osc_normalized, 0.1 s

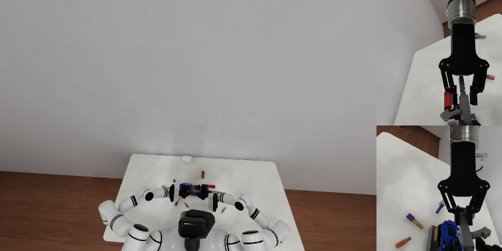R 310 -25 216, 34 74 -58, 86 0 51, 27. L 314 27 210, 34 -74 -59, -86 0 -50, 14. Camera -51 22 1338, 66 3 -75, 4 -100 0

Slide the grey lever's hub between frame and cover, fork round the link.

[-0.002, 0.002, -0.005, 0.000, 0.000, 0.000, 0.10, 0.000, 0.000, 0.000, 0.000, 0.000, 0.000, 1.00]
